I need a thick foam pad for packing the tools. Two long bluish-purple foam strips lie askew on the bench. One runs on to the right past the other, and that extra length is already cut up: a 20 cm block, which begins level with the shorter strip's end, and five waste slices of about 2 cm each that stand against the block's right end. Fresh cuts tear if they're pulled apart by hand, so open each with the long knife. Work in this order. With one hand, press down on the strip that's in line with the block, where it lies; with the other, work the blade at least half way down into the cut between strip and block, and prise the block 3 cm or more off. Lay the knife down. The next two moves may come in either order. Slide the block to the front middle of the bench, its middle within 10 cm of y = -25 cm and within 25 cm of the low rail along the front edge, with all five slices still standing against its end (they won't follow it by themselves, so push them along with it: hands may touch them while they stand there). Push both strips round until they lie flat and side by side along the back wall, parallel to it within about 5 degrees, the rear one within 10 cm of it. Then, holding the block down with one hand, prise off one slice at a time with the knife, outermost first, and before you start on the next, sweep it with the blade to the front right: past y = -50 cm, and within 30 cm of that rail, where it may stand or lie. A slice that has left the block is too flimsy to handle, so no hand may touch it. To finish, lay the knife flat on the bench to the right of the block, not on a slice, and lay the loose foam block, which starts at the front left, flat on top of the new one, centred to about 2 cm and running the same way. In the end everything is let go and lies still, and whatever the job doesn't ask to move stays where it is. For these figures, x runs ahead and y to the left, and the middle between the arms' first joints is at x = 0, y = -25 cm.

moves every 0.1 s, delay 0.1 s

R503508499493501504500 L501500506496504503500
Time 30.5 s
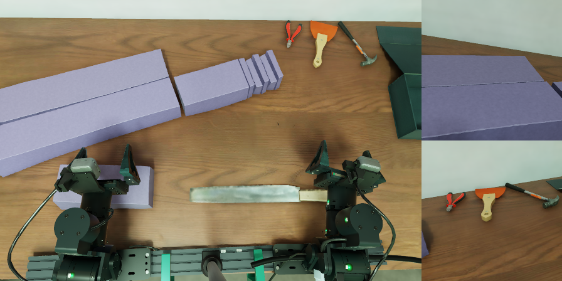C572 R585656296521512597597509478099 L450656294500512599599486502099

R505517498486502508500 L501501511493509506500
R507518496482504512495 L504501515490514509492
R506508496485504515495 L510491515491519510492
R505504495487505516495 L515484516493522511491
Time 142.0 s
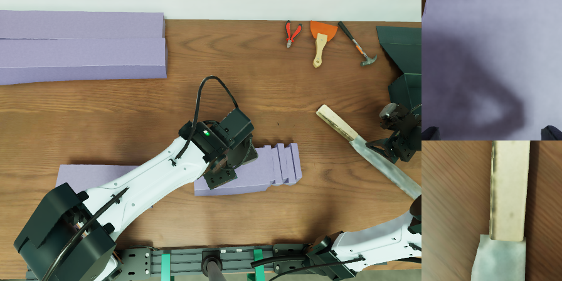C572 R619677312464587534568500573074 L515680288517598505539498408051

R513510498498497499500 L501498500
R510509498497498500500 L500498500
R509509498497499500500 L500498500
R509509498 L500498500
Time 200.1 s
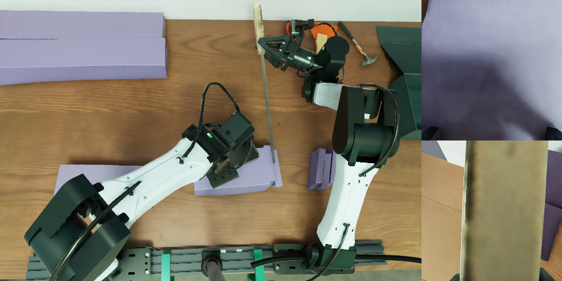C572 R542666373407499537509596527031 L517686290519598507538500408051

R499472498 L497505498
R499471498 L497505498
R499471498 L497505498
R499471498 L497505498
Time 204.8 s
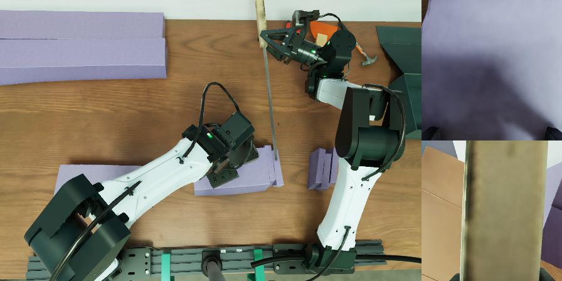C572 R541657373407496536509594534031 L517686290519598507538500408051

R501534501494500500490 L497505498
R501531500495500500490 L497505498
R501528500495500500490 L497505498
R501528500495500500490 L497505498
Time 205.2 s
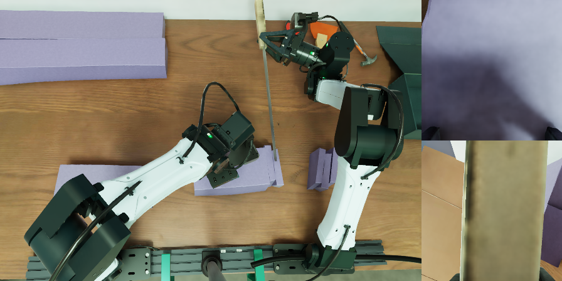C572 R541659373407496536509594533031 L517686290519598507538500408051

R501529500495500500490 L497505498
R501528500495500500490 L497505498
R501525500495500500490 L497505498
R501515500 L497505498
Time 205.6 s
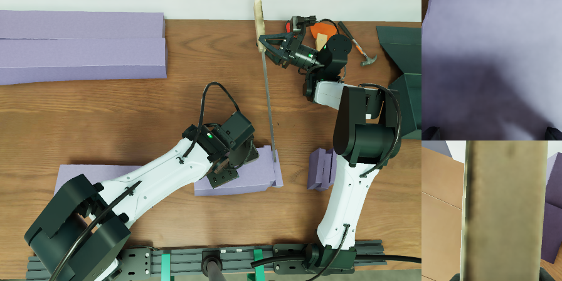C572 R542663373407497536509595530031 L517686290519598507538500408051

R501508499 L497505498
R500505499 L497505498
R500505499 L497505498
R500504499 L497505498
R500504499 L497505498
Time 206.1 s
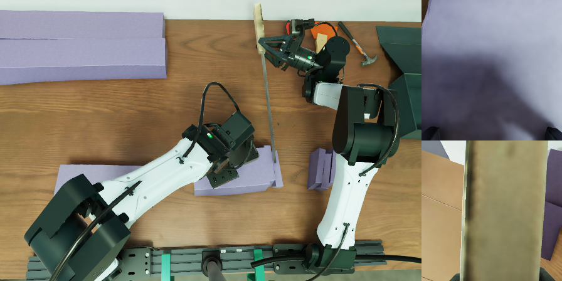C572 R542665373407498537508596527031 L517686290519598507538500408051

R500503499 L497505498
R500503499 L497505498
R500502499 L497505498
R500502499 L497505498
R500502499 L497505498
R500502499 L497505498
R500502499 L497505498
R499502499 L497505498
L497505498
L497505498
L497505498
R500494499 L497505498
R499487499 L497505498
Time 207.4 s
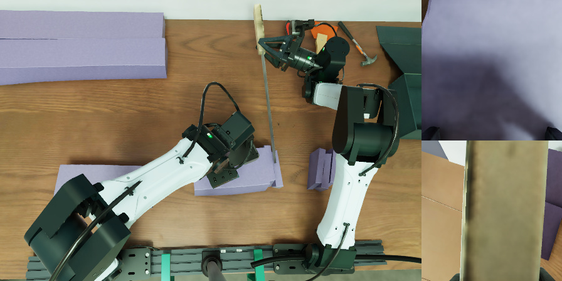C572 R542665373407498537509596527031 L517686290519598507538500408051

R499479499 L497505498
R499470498503499500490 L497505498
R499468498504499500490 L498505498
R499467498504499500490 L497505498
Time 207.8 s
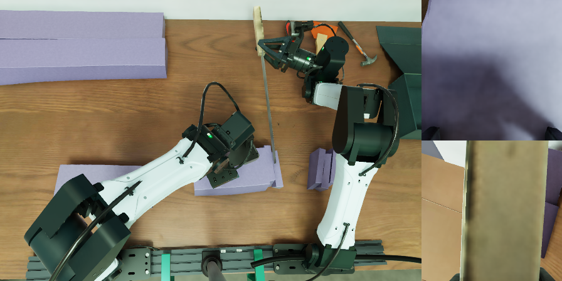C572 R542667374407499537510596525031 L517686290519598507538500408051

R499467498504499501490 L497504498
R499467498504499501490 L497505498
R499468498504499501490 L497505498
R499468498504499501490 L497505498
